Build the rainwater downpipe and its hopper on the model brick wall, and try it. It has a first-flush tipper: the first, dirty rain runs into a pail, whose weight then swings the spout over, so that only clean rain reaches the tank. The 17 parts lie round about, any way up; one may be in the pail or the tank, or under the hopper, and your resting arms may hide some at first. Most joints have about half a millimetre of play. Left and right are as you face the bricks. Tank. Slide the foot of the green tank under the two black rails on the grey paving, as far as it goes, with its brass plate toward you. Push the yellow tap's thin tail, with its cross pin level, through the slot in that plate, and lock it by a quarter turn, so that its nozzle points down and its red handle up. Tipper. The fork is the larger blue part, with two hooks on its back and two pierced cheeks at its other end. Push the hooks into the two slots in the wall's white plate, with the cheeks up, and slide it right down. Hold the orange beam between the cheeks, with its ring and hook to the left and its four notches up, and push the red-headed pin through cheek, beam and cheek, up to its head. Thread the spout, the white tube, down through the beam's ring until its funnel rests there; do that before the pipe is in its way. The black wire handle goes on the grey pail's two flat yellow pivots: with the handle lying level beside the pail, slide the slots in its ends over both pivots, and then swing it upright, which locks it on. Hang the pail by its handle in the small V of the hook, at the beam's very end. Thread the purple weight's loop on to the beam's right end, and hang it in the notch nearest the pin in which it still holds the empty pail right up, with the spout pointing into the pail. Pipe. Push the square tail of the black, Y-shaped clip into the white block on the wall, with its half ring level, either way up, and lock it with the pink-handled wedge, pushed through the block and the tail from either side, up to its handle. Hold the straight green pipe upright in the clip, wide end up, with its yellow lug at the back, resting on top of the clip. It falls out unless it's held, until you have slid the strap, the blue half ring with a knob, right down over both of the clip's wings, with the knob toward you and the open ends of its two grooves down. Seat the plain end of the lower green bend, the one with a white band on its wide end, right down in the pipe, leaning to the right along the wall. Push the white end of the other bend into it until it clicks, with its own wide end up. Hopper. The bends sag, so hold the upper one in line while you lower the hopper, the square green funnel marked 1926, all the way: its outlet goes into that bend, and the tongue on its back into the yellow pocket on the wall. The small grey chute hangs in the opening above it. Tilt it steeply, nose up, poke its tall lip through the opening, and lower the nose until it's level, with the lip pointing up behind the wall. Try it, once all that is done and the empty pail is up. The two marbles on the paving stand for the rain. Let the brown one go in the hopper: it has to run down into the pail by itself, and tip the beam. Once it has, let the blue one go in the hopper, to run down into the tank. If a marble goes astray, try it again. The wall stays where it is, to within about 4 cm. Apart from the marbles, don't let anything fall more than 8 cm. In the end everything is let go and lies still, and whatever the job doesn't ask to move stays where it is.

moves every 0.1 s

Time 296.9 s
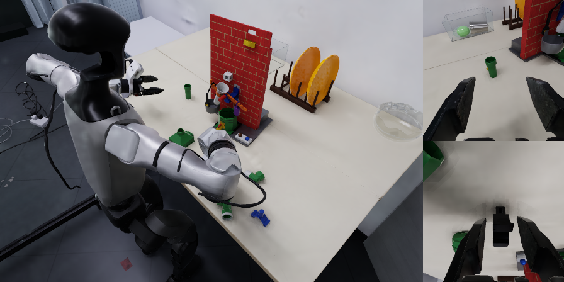C546 R511667374521596517436500577034e506603325 L454642457585526547544515412059e379606425

R493474497500503501500
R491474497499506503500
R493482499500517506526
R496491499500527507526
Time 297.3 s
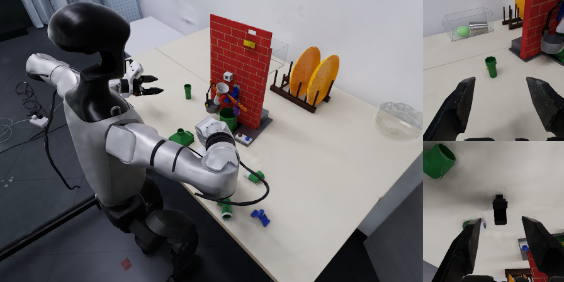C546 R510659373521597514447499585052e505600324 L454642457585526547544515412059e379606425

R498496500501535508514
R498497501501539509500
R498497501501541510500
R499497501501541510500
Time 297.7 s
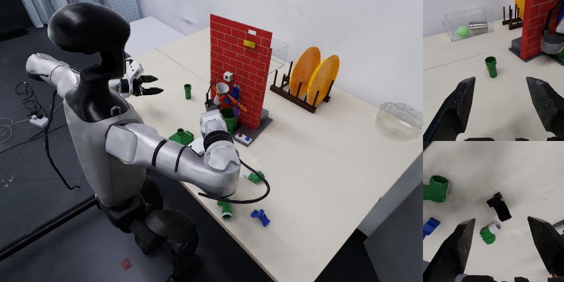C546 R510657374517598507490495599060e506601326 L454642457585526547544515412059e379606425

R499497501501541510500
R500497501501541509500
R500497501500541509500
R500496501500541509500
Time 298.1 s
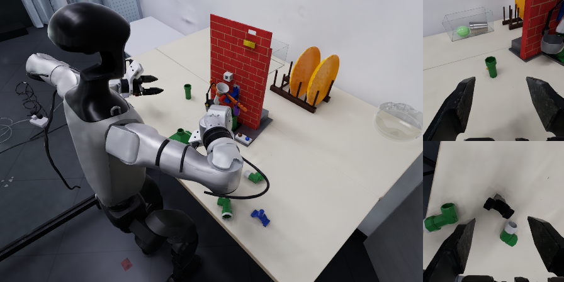C546 R510656374509600502533495594060e508603329 L454642457585526547544515412059e379606425

R501496501501539508500
R501496501501537508500
R501497501501529506500e503496510
R500497502500522505500e502493508
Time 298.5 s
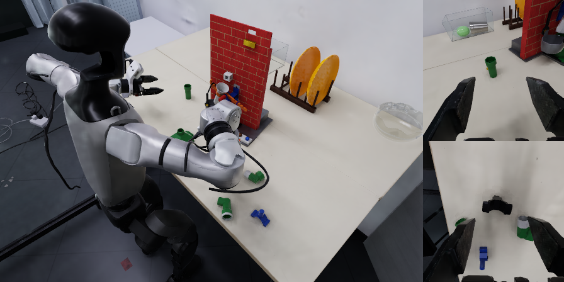C546 R511655375501600501570498572060e509604332 L454642457585526547544515412059e379606425

R499500499499512503500
R498503498499506502500
R498502500
hold
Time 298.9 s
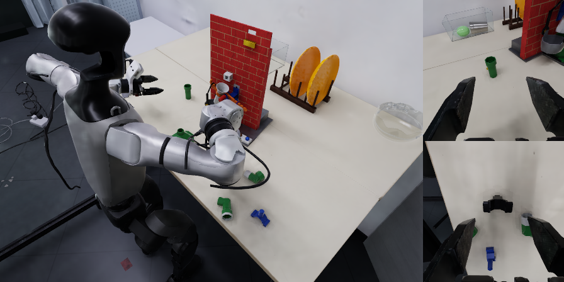C546 R511655374500600500577500563060e509603333 L454642457585526547544515412059e379606425

hold
hold
hold
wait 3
R500506500
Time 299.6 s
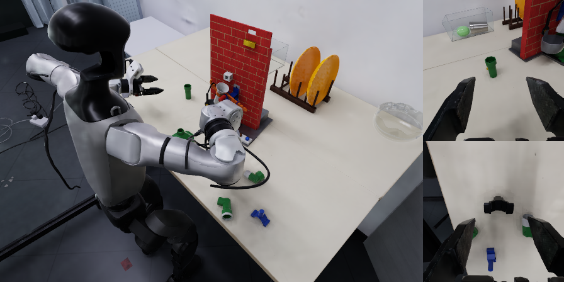C546 R510655374499600500577501564060e509603334 L454642457585526547544515412059e379606425

R501512500
R501517500
R503518501
R503517501
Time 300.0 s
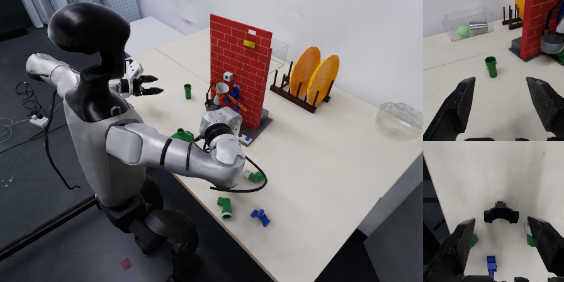C546 R510661374498600500577502564060e509606334 L454642457585526547544515412059e379606425

R503516500
R503510500
R503504500
R503500501500500499460
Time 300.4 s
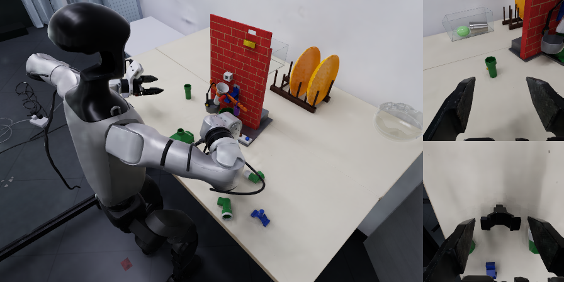C546 R510664374498600500577501563053e509608334 L454642457585526547544515412059e379606425

R502500500499500499460
R502500500500500499460
R501500500500500499460
R501500500500500500460
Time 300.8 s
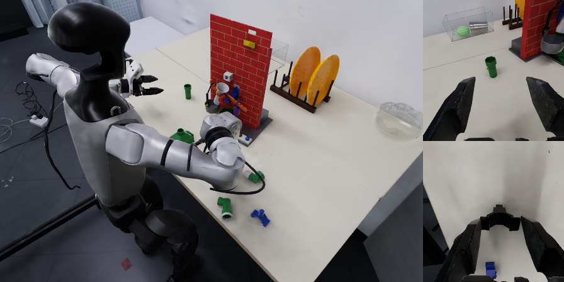C546 R510664374498600500577501564043e509608334 L454642457585526547544515412059e379606425

R502500500500501500460
hold
hold
hold
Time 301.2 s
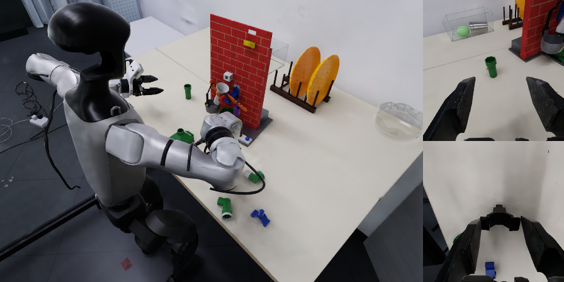C546 R510664374498600500577501564043e509608334 L454642457585526547544515412059e379606425

hold
R500492500
R500484500
R499478500
R497478500
